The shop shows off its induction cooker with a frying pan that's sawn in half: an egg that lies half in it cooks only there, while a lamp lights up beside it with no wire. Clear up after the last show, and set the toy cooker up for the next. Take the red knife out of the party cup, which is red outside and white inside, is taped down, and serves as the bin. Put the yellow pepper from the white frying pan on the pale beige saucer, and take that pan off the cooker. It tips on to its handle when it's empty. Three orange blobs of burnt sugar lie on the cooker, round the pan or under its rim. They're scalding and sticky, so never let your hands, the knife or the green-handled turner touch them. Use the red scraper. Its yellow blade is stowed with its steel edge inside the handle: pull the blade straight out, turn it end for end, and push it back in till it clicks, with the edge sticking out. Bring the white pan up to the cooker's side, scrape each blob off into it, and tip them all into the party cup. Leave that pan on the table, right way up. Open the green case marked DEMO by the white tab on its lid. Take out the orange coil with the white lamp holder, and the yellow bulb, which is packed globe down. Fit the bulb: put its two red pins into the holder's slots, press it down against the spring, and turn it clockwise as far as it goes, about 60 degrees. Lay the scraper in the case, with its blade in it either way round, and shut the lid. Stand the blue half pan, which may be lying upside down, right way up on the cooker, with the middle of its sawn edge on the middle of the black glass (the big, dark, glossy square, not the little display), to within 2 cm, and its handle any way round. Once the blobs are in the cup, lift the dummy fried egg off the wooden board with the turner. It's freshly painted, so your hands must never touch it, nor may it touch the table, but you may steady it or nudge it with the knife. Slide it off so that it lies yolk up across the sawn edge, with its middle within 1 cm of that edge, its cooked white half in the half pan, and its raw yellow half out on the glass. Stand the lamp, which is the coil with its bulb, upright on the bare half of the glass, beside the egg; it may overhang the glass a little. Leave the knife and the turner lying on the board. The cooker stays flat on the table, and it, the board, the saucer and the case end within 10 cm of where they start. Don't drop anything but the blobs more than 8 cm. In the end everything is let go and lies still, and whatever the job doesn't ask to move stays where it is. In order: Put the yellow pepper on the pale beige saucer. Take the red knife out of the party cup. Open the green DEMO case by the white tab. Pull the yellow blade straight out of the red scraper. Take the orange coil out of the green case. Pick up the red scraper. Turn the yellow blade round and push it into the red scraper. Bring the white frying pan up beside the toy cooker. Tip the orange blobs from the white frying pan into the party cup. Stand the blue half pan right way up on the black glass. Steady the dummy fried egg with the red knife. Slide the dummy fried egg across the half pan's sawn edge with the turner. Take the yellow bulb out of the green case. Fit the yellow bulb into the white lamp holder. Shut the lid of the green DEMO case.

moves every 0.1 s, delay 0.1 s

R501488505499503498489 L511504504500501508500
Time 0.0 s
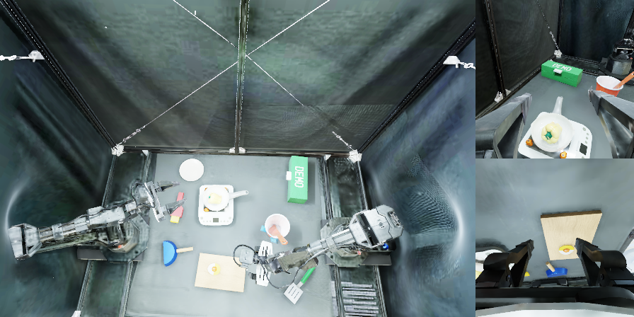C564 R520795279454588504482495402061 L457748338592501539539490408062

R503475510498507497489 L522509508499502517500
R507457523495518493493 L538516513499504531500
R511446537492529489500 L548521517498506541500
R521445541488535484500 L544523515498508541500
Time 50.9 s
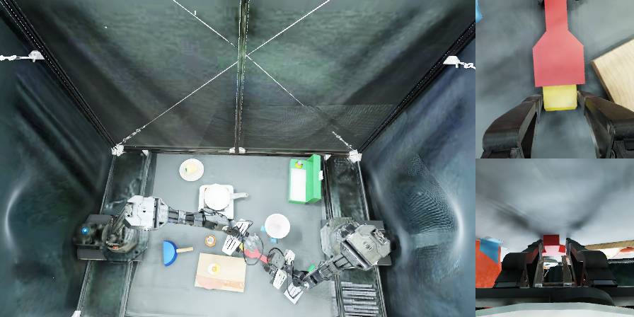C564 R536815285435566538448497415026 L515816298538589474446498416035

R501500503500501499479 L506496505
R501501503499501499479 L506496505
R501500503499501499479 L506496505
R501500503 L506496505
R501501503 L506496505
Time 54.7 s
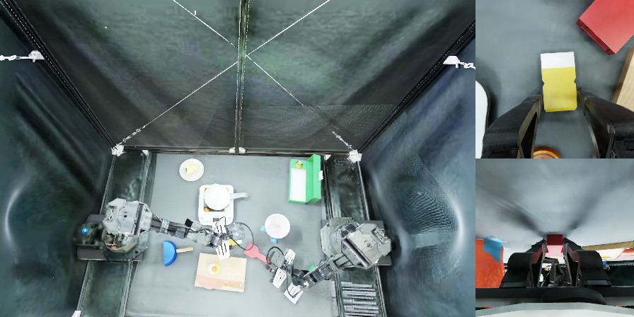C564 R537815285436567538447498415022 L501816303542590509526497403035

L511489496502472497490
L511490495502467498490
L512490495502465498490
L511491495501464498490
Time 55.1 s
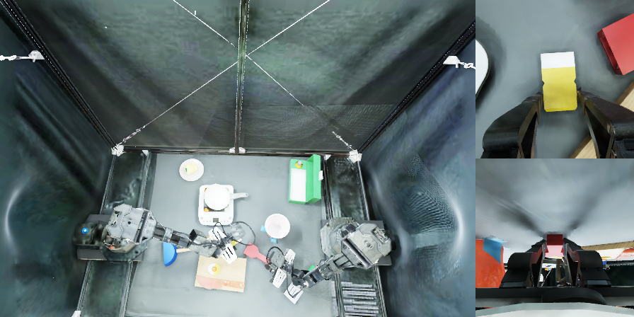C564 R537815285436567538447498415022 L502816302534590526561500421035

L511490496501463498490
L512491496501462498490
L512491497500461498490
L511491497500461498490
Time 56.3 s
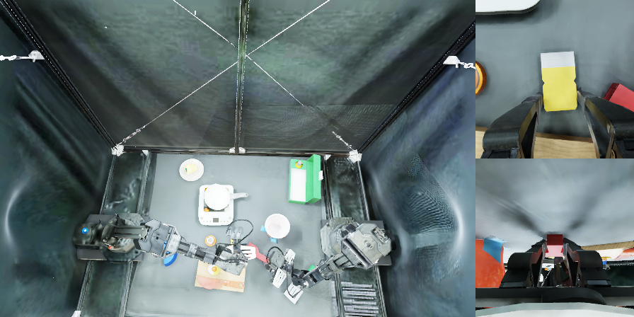C564 R537815285436567538447498415022 L506816300498588547600501503035

L503501503
L503501503
L504501503
L504501503
L503501503
L503501503
L504500503
L504500503
L503502503
L503501503
L504500503499499499518
L504500503499499499518
L504501503499499499516
L504501502
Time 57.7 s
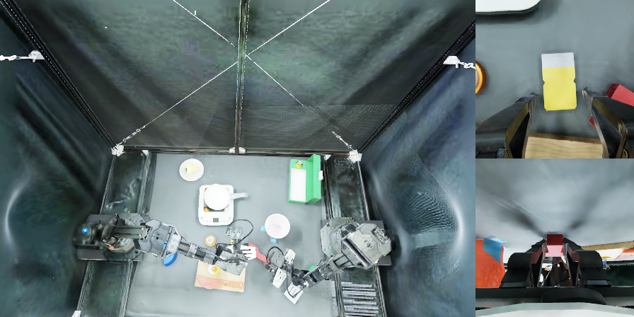C564 R537815285436567538447498415022 L506816300498588547600500504050

L504501502
L504501502
L503501502
L504501502
L503501502
L504490502
L503481502
L503475505494500499500
L504470507490500497500
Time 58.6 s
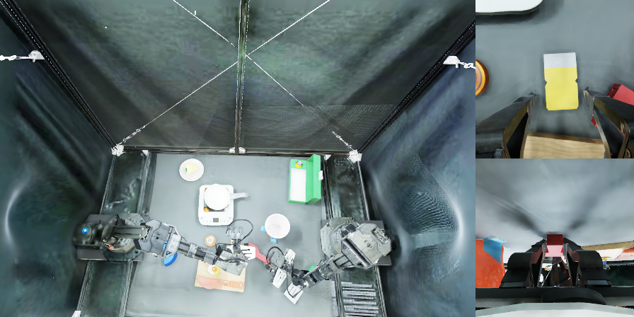C564 R537815285436567538447498415022 L506816300496589546600503504052

L505472516477498494500
L503477523465498493500
L504481526465496492500
L504483524471495493500
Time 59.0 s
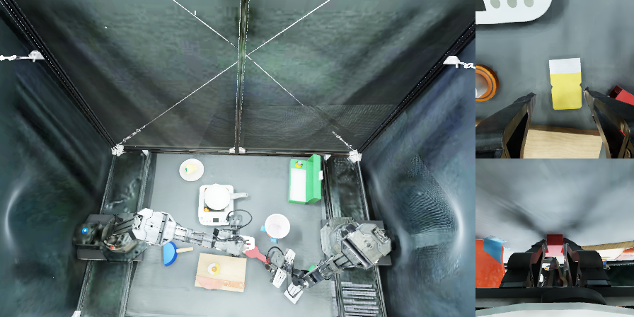C564 R537815285436567538447498415022 L504813304496598519600504502052

L505484511483497494500
L506484501492499494500
L507484498498500495500
L507484500500500495500
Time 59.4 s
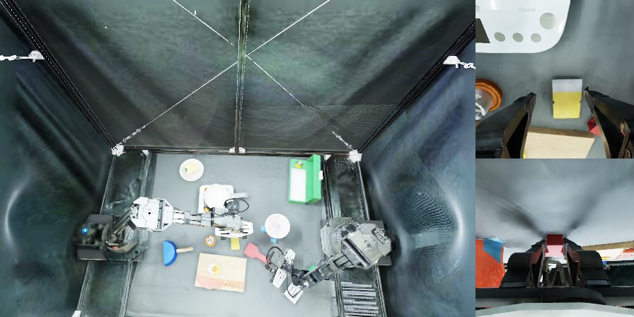C564 R537815285436567538447498415022 L504813308497600499600503506052

L507484501500501495500
L507484501500501495500
L507484501500500495500
L507483501500500495500
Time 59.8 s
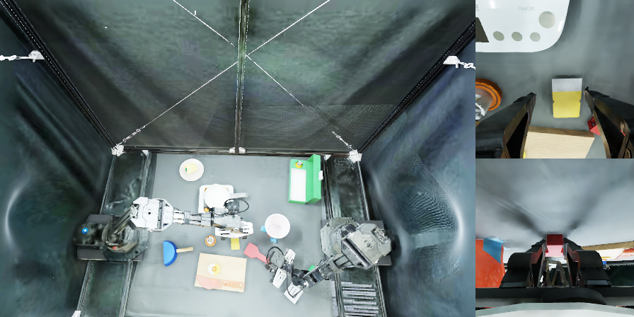C564 R537815285436567538447498415022 L504813308497600498600503506052

L507484501500500496500
L506484501500500496500
L507484501500500495500
L508484501500500495500
L507484501500500495500
L507489501501500496500
L507493501501500495500
L507497501501500495500
L507501501501500496500
L506503500501500497500
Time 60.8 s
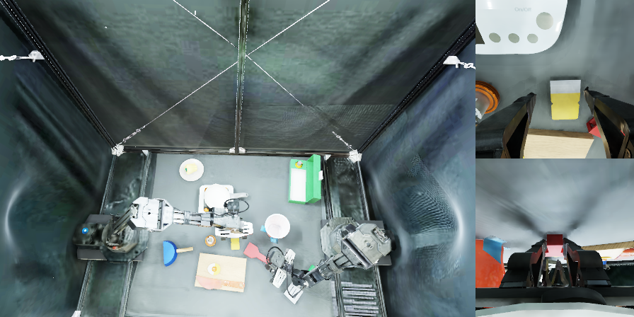C564 R537815285436567538447498415022 L504814308499600499600501506052

L505504500501500497500
L505501500501500497500
L505500500501500497500
L503503500
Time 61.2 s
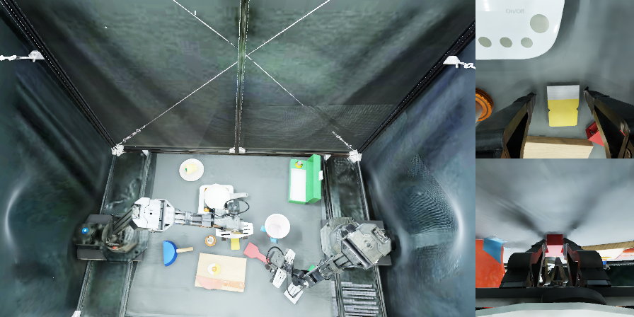C564 R537815285436567538447498415022 L505816308501600499600499506052

L503506500
L501505500
L501503500
L500502500
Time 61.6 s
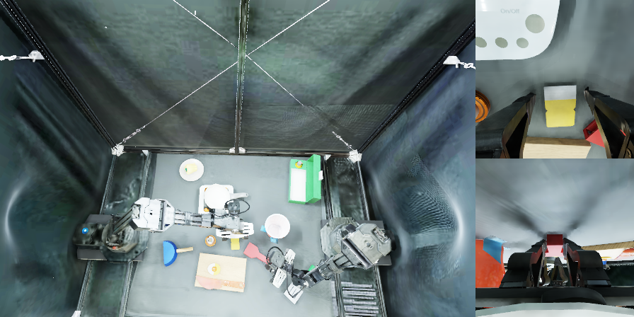C564 R537815285436567538447498415022 L506816308502600500600498506053

L501502500
L500503500
L500503500
L500503500
L500503500
L500503499
L500503500
L501502500
L500503499
L500503500
L500503499
L500503500
L500503500
L500503500
L501502499
L501502500
L500502500500501499460
L500501500500501499460
L501499499500500499460
L501499500501500499466
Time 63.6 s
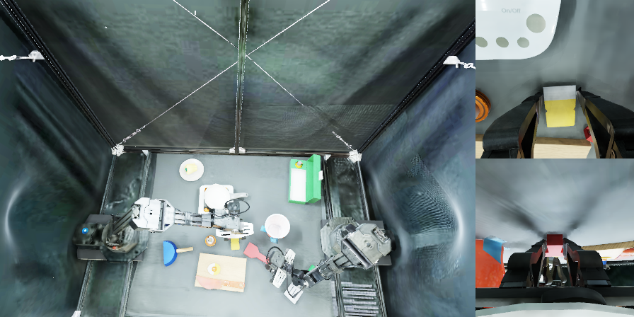C564 R537815285436567538447498415022 L506816308502600500600498506035

L501499500501501499466
L501499500500501499466
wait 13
L501493500500498499490
L500487501500496499490
L499485502500483499490
L500484503500472499490
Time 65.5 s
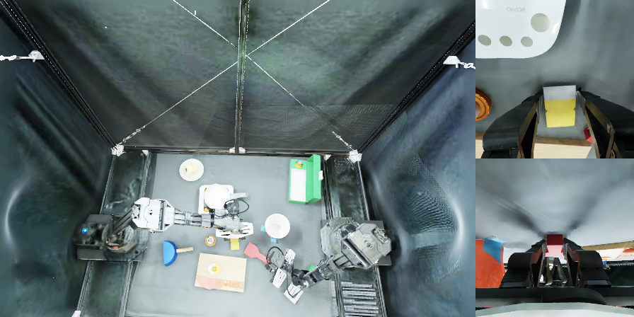C564 R537815285436567538447498415022 L505816308501600500599499511035

L500485501500465498490
L500486500500463497490
L501485498500462496490
L501485496500462496490
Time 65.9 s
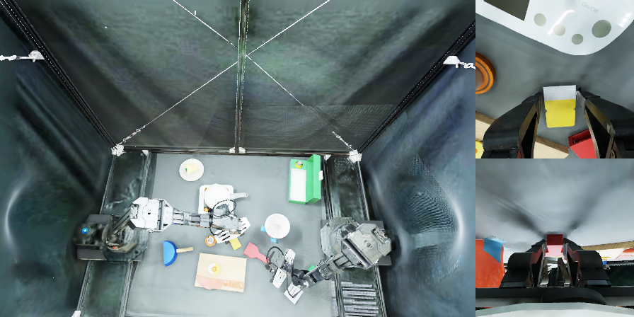C564 R537815285436567538447498415022 L503816309498600500585502552035

L502486494500466496490
L503487494501470496490
L506491495500483496490
L509494496500493496490
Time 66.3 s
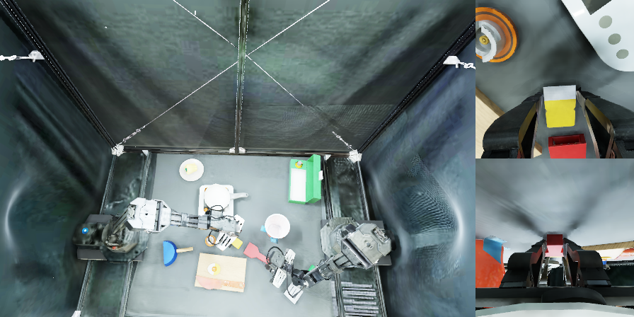C564 R537815285436567538447498415022 L502816307498600501557501582035

L512493496500498497490
L515493494500499497490
L514492494500500497490
L511492496
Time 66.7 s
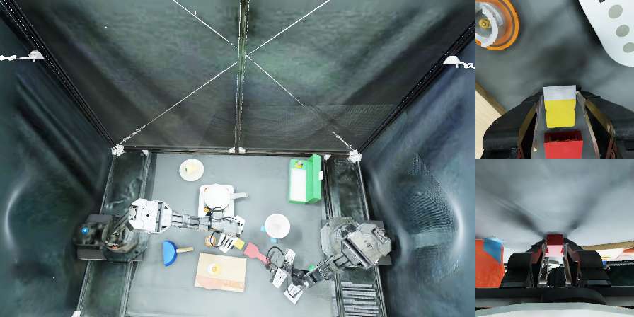C564 R537815285436567538447498415022 L504816306499600501554500584035

L508492497
L507492498
L507492498
L507493498
L507492498
L507493498
L507492498
L507493498
L507493498
L507493498
L507492498
L510489497500500496490
L513487497500500495490
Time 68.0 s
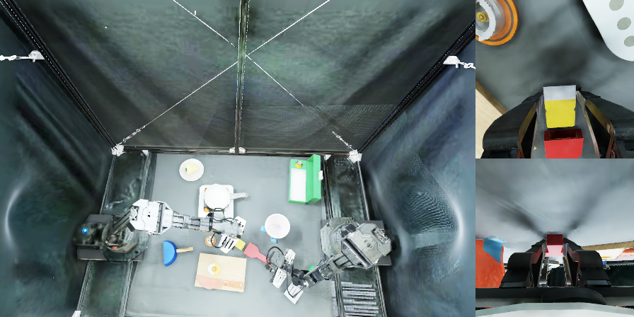C564 R537815285436567538447498415022 L505816306499600501554499584035

L508491498500500496490
L503495501500500498490
L500497502500500500490
L500496502
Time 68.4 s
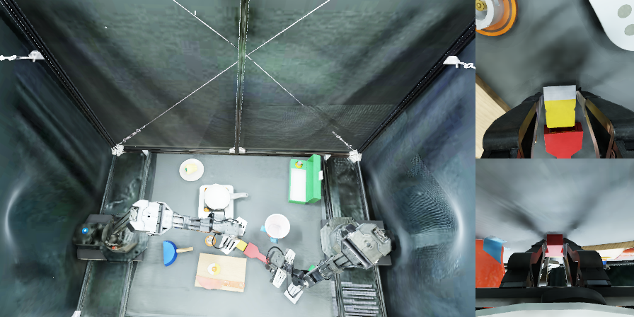C564 R537815285436567538447498415022 L506815305501600501554499584035

L500496502
L501496502
L501496502
L502496502
L502496501
L502496501
L502496501
L502496501
L502496501
L502496501
L502497501
L502497501
L501497501
L501497501
L501498501
L501498501
hold
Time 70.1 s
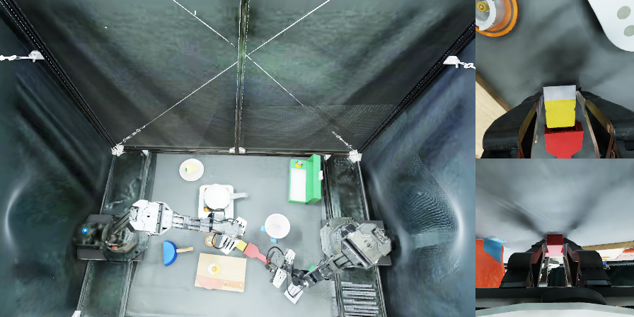C564 R537815285436567538447498415022 L506815305501600501554499584035

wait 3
L503499501
L506499501499501501490
L507500499
L506503497
L504507496
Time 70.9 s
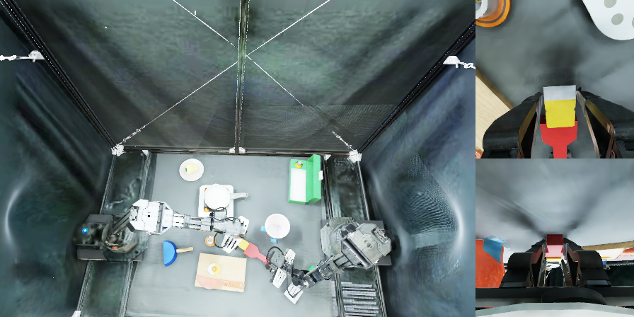C564 R537815285436567538447498415022 L508812305502600500554499584035

L504508495
L504508493
L503508493
L501508493
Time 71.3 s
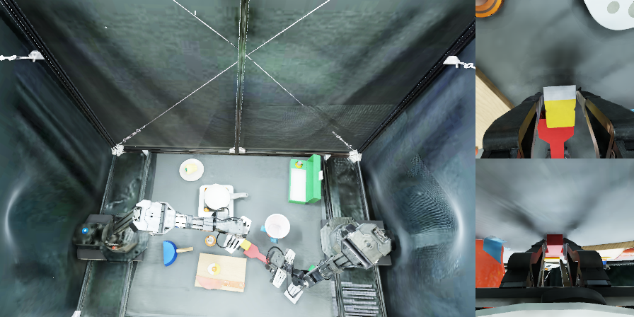C564 R537815285436567538447498415022 L511812305502600500554499584035

L499508494
L498508495
L498508495
L498508495
L498508495
L498508495
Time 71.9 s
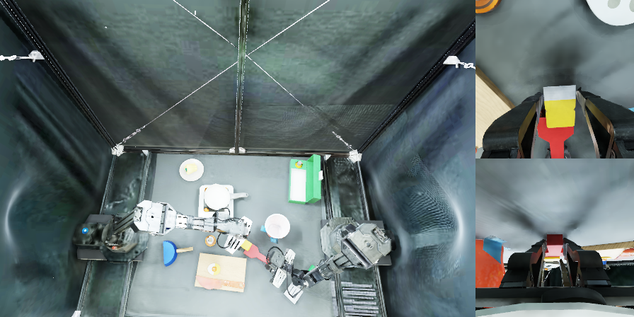C564 R537815285436567538447498415022 L511812305502600500554499584035

L497508495
L497507495
L497507495
L497507496
L497507495
L497507495
L497507496
L497506496
L498505496
